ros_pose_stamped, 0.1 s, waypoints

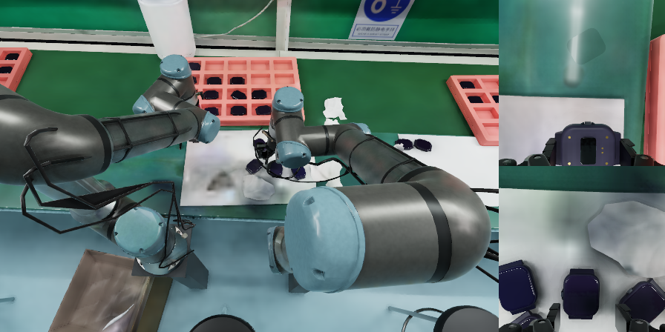R 298 -83 60, 0 3 -100, -5 100 3, 56. L 397 198 61, 0 -3 -100, 100 7 0, 61. Camera -185 -14 930, 47 2 -88, 4 -100 0
right_pose: {position: {x: 0.2983, y: -0.0830, z: 0.0596}, orientation: {x: 0.026, y: -1.000, z: -0.013, w: 0.002}}
right_gripper: {position: 0.0562}
left_pose: {position: {x: 0.3969, y: 0.1980, z: 0.0613}, orientation: {x: 0.683, y: 0.730, z: -0.009, w: 0.010}}
left_gripper: {position: 0.0611}

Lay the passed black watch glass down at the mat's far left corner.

right_pose: {position: {x: 0.2938, y: -0.0858, z: 0.0510}, orientation: {x: 0.023, y: -1.000, z: -0.001, w: -0.001}}
right_gripper: {position: 0.0563}
left_pose: {position: {x: 0.3972, y: 0.2015, z: 0.0537}, orientation: {x: 0.686, y: 0.727, z: -0.002, w: 0.000}}
left_gripper: {position: 0.0210}
